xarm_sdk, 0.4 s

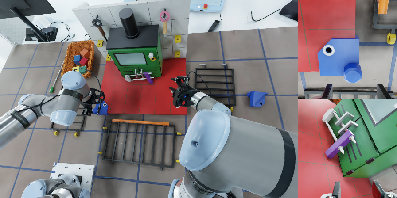R 545 -171 163, 67 61 -42, 67 -24 70, 46. L 419 259 137, 0 25 -97, -100 0 0, 63. Camera 160 -198 895, 37 18 -91, 7 -98 -16
right.set_servo_cartesian([545.2, -170.7, 162.7, 121.1, -34.7, 113.4])
right.set_gripper_position(447)
left.set_servo_cartesian([419.0, 259.0, 137.2, -179.9, 14.8, -89.9])
left.set_gripper_position(607)

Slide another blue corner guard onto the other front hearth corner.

right.set_servo_cartesian([514.0, -324.5, 149.7, 151.2, -44.2, 69.2])
right.set_gripper_position(349)
left.set_servo_cartesian([418.5, 259.3, 136.5, -180.1, 14.8, -90.0])
left.set_gripper_position(601)
